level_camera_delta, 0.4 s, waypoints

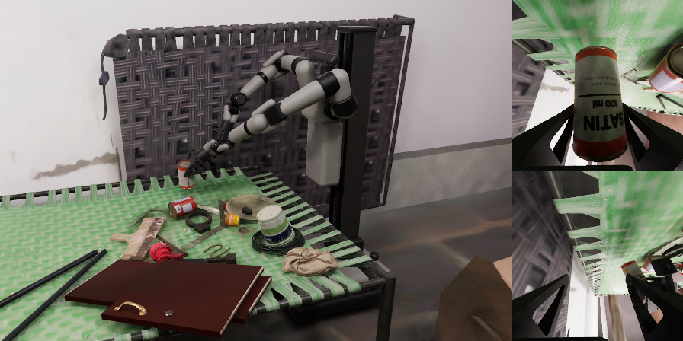R -189 654 2138, -45 88 -16, 31 -1 -95, 89. L -312 703 1928, -75 66 -4, 24 22 -94, 67. Camera 848, 0 34 94, 100 0 0

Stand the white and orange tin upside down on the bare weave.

R500500500500500500501 L492518533482516502482
